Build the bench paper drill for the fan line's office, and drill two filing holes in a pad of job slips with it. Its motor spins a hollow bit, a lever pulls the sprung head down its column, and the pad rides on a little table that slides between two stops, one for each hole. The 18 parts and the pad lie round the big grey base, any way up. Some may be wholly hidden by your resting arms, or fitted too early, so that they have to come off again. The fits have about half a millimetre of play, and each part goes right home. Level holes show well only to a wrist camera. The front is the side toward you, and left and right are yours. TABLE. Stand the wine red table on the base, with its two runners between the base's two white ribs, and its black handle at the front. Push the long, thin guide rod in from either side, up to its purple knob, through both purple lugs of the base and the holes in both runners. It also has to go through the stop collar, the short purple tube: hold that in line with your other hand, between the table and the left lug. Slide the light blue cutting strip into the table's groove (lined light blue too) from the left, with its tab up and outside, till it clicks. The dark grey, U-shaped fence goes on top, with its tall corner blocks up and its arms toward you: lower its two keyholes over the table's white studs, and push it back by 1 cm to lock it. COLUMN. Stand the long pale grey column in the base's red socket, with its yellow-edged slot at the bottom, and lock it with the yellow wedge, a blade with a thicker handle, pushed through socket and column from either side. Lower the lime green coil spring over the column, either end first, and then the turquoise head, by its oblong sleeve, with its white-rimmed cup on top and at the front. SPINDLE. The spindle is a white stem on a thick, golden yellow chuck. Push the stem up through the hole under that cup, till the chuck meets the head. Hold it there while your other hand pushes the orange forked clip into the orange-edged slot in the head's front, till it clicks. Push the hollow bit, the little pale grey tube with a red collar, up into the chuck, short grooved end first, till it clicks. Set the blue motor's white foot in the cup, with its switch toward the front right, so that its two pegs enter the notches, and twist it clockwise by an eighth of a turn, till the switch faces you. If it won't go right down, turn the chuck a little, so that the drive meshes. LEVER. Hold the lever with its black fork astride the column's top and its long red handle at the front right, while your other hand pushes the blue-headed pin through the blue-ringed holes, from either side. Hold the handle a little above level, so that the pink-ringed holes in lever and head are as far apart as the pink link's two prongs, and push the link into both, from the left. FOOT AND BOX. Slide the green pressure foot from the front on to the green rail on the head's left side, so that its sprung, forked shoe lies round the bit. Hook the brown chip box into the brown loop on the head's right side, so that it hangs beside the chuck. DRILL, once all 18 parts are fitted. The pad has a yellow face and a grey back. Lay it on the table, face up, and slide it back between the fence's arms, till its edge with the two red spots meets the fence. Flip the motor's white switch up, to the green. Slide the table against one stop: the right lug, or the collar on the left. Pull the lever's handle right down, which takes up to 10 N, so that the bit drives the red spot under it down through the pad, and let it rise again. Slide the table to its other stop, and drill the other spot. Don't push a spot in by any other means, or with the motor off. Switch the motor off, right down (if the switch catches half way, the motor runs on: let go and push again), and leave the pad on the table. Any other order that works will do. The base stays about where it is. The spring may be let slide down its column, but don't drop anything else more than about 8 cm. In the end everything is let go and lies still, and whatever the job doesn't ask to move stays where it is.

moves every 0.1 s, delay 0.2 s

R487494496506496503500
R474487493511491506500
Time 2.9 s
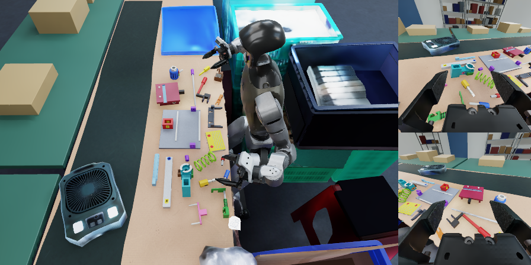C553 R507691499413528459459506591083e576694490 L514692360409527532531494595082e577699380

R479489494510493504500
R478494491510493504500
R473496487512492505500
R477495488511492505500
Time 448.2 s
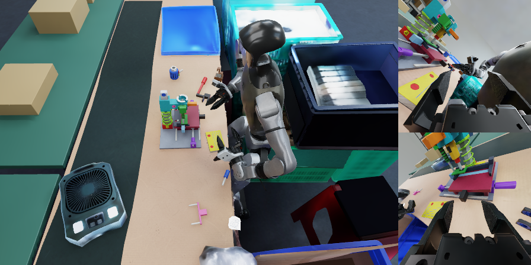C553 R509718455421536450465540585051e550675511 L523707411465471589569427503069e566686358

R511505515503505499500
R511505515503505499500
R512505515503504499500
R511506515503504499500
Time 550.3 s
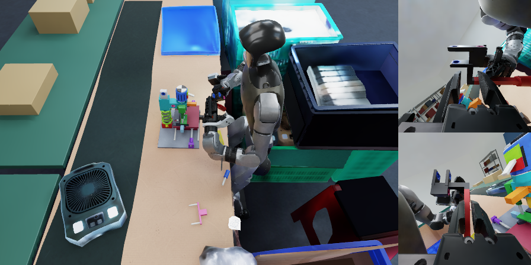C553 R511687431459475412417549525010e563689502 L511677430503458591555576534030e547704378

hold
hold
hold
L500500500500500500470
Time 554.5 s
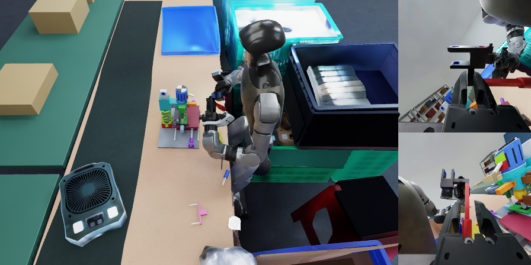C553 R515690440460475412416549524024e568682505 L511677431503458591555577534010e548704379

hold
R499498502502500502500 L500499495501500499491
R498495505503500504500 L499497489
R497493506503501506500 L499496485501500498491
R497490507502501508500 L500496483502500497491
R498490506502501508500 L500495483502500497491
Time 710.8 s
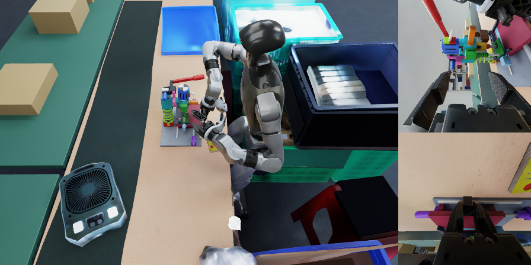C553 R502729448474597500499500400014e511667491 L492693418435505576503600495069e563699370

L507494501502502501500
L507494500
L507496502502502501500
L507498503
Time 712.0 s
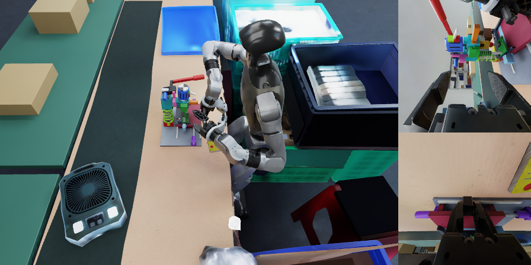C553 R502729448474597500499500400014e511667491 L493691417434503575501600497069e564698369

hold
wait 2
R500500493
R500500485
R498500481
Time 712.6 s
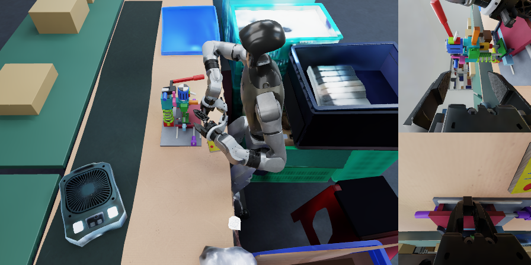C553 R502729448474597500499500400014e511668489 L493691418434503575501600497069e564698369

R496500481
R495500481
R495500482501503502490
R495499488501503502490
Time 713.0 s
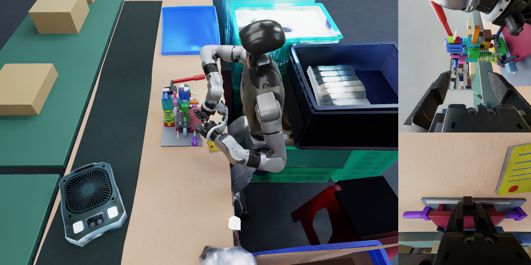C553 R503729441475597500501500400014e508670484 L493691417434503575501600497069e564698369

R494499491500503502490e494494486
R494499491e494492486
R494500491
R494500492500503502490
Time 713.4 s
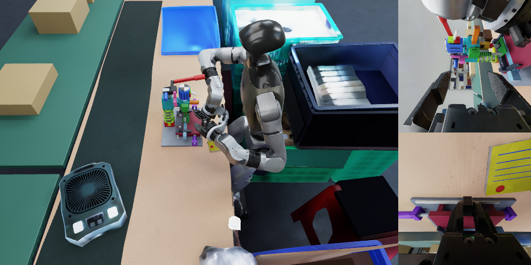C553 R503729436475597500501500400014e507670479 L493691417434503575501600497069e564698369

R494499495500502502490
R494499495
R494499495
R494499495
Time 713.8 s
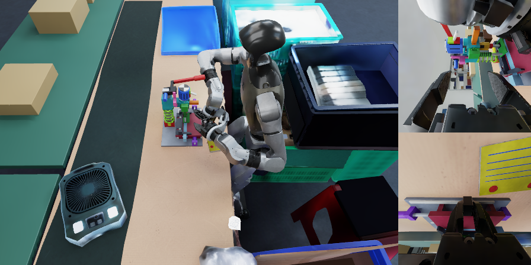C553 R503729434475597500501500400014e505669476 L493691417434503575501600497069e564698369

R494499493498501502490e497494493
R494498491498501502490e497493492
R494499492498501502490
R494499494498501502490
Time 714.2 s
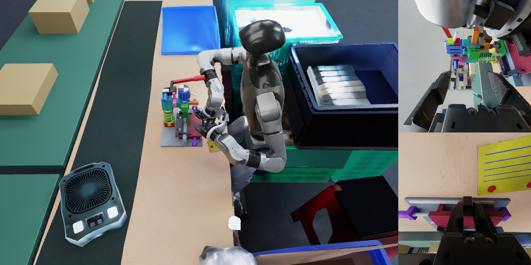C553 R503729433475597500500501400014e505669474 L493691417434503575501600497069e564698369

R494498495498501503490
R494498495498501503490
R494498495498501502490
R495499495
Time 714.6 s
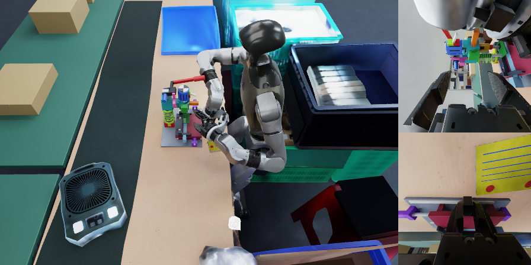C553 R503729433475597500500500400014e505668473 L493691418434503575501600497069e564698369

R494498495498500502490
R494498495498500503490
R494498495498500503490
R494498495498501503490
R495499496
R495499496
R495499495
R494499496
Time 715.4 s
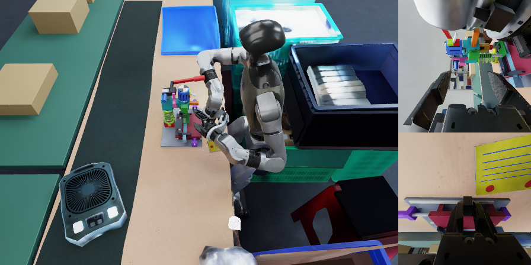C553 R503729433475597500500500400014e505668473 L493691418434503575501600497069e564698369

R494499496
R495499496
R495499497
R495499496
R495499497
R495499497
R497499498499500501490
R500500500500500500490
R500500500500500500514
R500500500500500500510
R499500500500501500507
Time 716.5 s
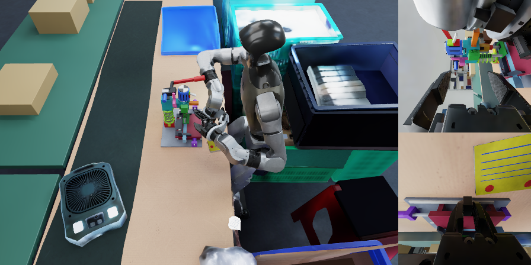C553 R503729432475597500500500400016e505668473 L493691418434503575501600497069e564698369

R496499504502502501500
R496499504
R497499502
R499493501
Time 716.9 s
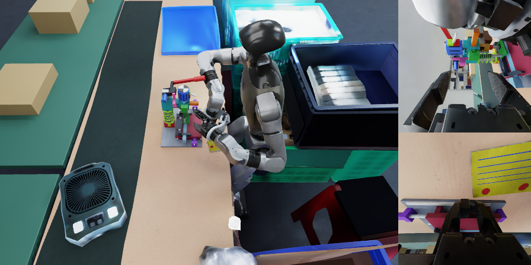C553 R504730431476597498502499400024e505668473 L493691418434503575501600497069e564698369

R500487501
R503484500
R503483501
R504483501e497482497
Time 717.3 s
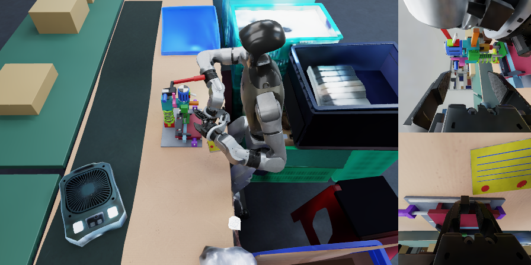C553 R504726431474597499501499400024e504666472 L493691418434503575501600497069e564698369

R504483501e497479496
R505485503499501498520
R506486505498502497520
R505484504497502497511
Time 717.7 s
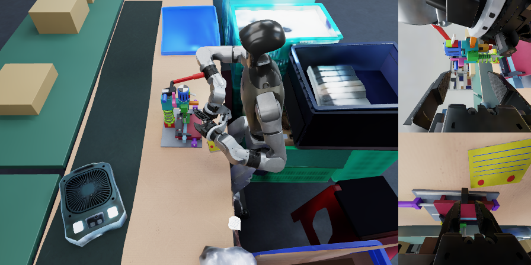C553 R505721431474597499502499400032e504661473 L493691418434503575501600497069e564698369

R505483503497501497500
R504483503497500497500e502483508
R503489503e501484505
R505501503498500497527
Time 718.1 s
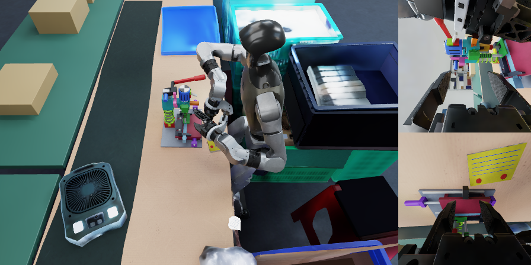C553 R506715432477597495500495400043e504658475 L493691418434503575501600497069e564698369

R507512505497501496527
R506516506496502496515
R505515506495501497500
R502509504497500499500 L504503496501500496500
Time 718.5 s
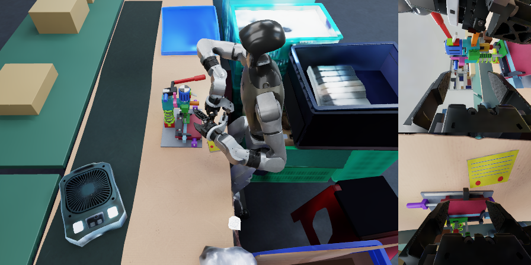C553 R508717433482598492499491400069e504657477 L493691418434503575501600497069e565698369

R501504503 L508505493501500492500
R500501501 L510506490502500490500
L509504491502500492500
L508506491503500490500
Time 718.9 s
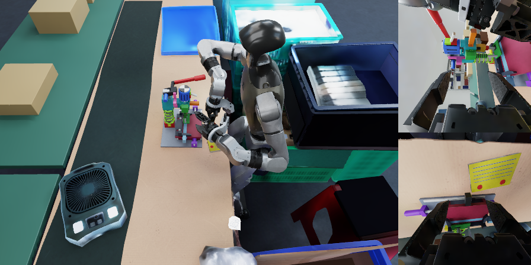C553 R509719433483598489498488401069e505658479 L496693416435507576509600498069e567696368

L509508491503500488500
L508509491503499487500
L508510491503499485500
L507510491503499484500
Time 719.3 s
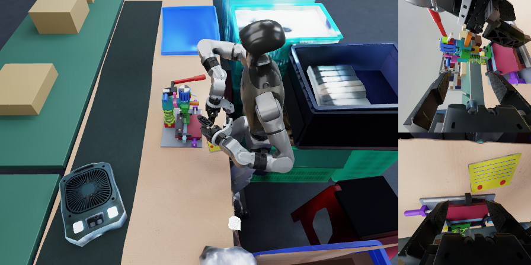C553 R509719434482598489499488401069e505658479 L500696413437514576523597501069e570693365

L506509492503499486500
L506510492503499486500
L507512491503499485500
L506510492503499486500
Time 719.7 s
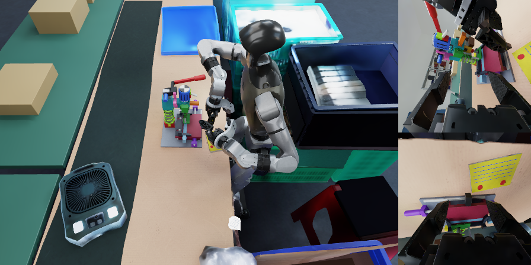C553 R509719434482598489499489401069e505658480 L503699411440522577539592504069e572690363

L506511493503498486505
L507512493503499484505
Re501505502 L505511493503499486500
Re501505502 L505511493503499485500
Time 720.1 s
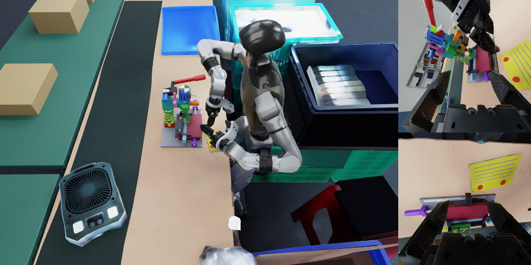C553 R509719434482598489499489401069e505659480 L505703409444530577554584507074e573687361

L507514493503499483500
R498498499 L506512494502499486500
L506512494503498486500
L507513494503498484500
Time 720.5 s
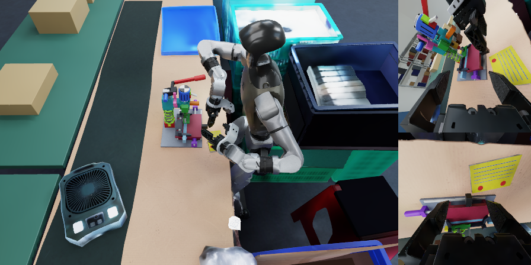C553 R509719434483598489499488401069e505660480 L508707407450536579568573510074e573684360

L506512494502499486500
L506512494503499485505
L507514494503499483505
L505512495502499486500
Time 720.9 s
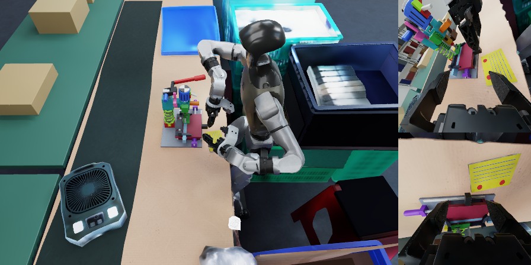C553 R509719433482598488499488401069e505659480 L510710406456541580579560513076e573682358

L505512495502499486500e498502500
L506513495502499485500e498503501
L505512495502499486500
L505512496502499487500
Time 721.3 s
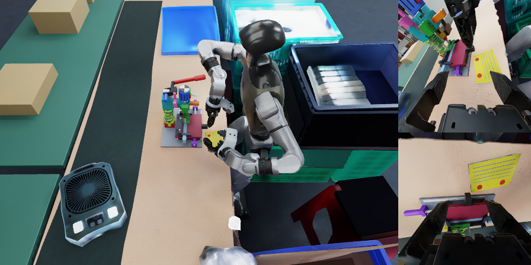C553 R509719433482598488499488401069e505660480 L512714405463546581588545515078e572682358

L505511496502499487500
L505511496502499487500
L504509496501499490500
L503509497501499491500
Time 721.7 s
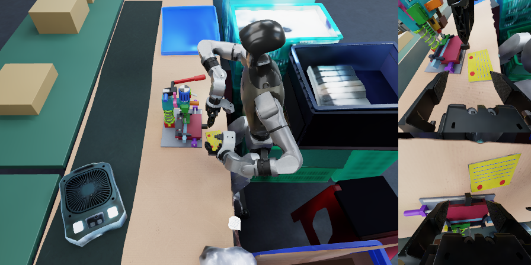C553 R509719434482598488499488401069e505660480 L514717404470548583594530516078e571682358

L503509497501500491500
L503509497501500491500
L503509497500499492500
L503508497500499493500
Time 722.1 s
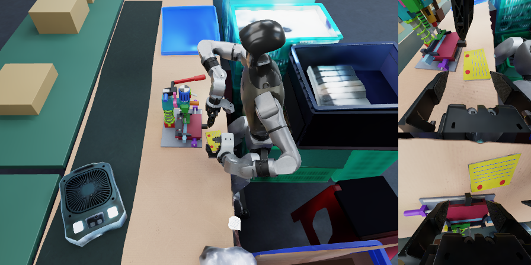C553 R509719433482598488499488401069e505660480 L516720404475549584596520517078e570683357

L502507497500500494500
L502506497500500494500
L502507498500499494500
L502507499500499494500
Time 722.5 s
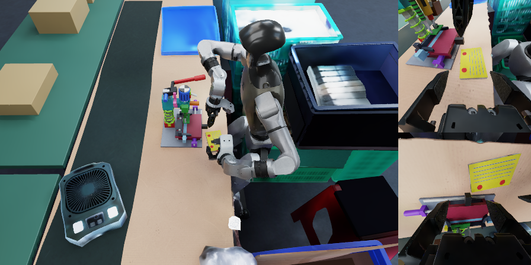C553 R509719434482598488499488401069e505660480 L517722404479549584598513517078e569683357

L501507499500499495500
L501506500501500495500
L501507499501500495500
L501507499500499494500
